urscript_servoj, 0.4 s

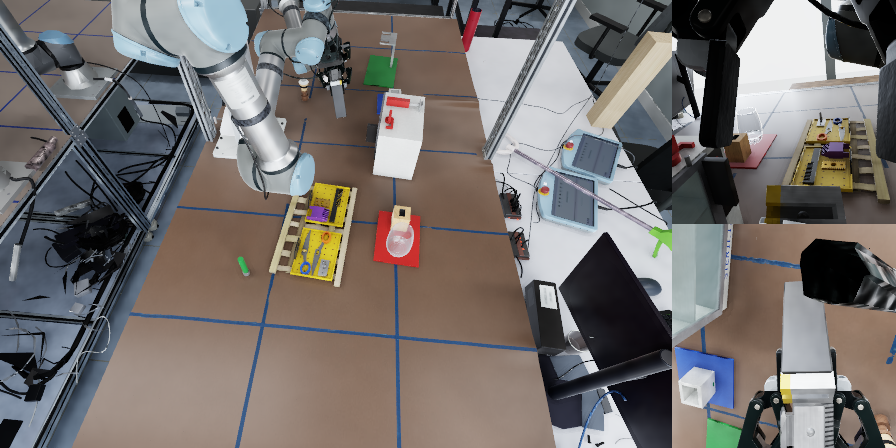R joints 23 -42 116 -94 103 -198, 335 71 308, 14 44 -89, -97 -10 -20, 64. L joints -24 -110 -94 -183 -98 -5, 350 44 221, 20 -92 -32, -98 -17 -14, 43. Camera 422 -1125 1014, -3 57 -82, 100 8 1
servoj([0.3990, -0.7322, 2.0219, -1.6341, 1.7920, -3.4541]) # right
rq_move(69) # right
servoj([-0.4103, -1.9205, -1.6444, -3.1890, -1.7034, -0.0804]) # left
rq_move(129) # left

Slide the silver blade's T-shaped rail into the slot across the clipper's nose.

servoj([0.3809, -0.7435, 1.9574, -1.5567, 1.7677, -3.4439]) # right
rq_move(68) # right
rq_move(247) # left
